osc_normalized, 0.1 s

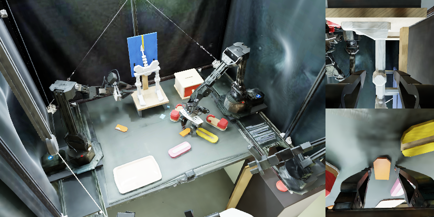R -53 -118 15, -16 19 -97, -95 -29 10, 51. L 240 113 172, -3 -98 -21, 100 -3 0, 44. Camera -826 349 1153, 63 -26 -73, -38 -92 0

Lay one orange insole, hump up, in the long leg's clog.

[-0.001, 0.006, 0.006, 0.009, 0.002, -0.004, -0.65, 0.000, 0.000, 0.000, 0.000, 0.000, 0.000, -0.41]
